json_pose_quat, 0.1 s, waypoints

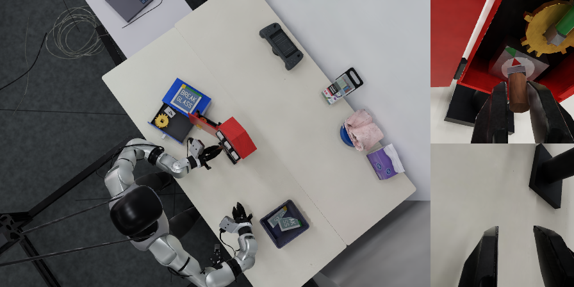R 275 -178 93, 29 77 -58, 72 22 65, 24. L 347 40 144, 96 -15 -24, -1 -87 50, 14. Camera 229 -99 1504, 9 12 -99, 80 -60 0
{"right": {"position": [0.275, -0.178, 0.093], "rotation": [0.066, -0.427, -0.778, -0.456], "gripper": 0.024}, "left": {"position": [0.347, 0.040, 0.144], "rotation": [0.208, 0.774, 0.151, 0.579], "gripper": 0.014}}

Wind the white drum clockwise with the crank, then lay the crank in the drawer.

{"right": {"position": [0.275, -0.177, 0.093]}, "left": {"position": [0.344, 0.042, 0.141], "rotation": [0.210, 0.774, 0.147, 0.579], "gripper": 0.000}}
